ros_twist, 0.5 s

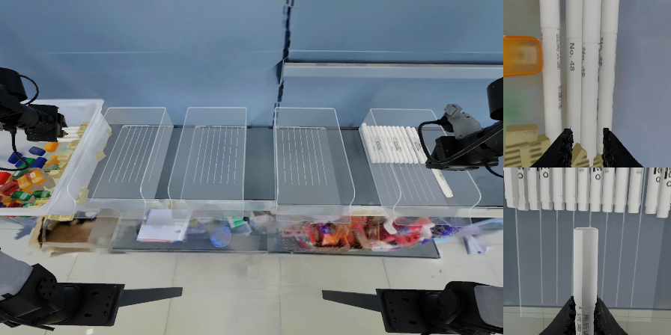R 310 -448 116, 22 1 -98, 0 -100 -1, 12. L 459 597 54, 43 26 -87, 89 2 45, 22. Camera 46 -13 560, 49 2 -87, 2 -100 -1

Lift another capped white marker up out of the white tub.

right_twist: {linear: {x: -0.007, y: -0.002, z: -0.137}, angular: {x: 0.00, y: 0.00, z: -0.02}}
right_gripper: {position: 0.000}
left_twist: {linear: {x: 0.014, y: 0.008, z: -0.027}, angular: {x: 0.00, y: 0.00, z: -0.02}}
left_gripper: {position: 0.021}
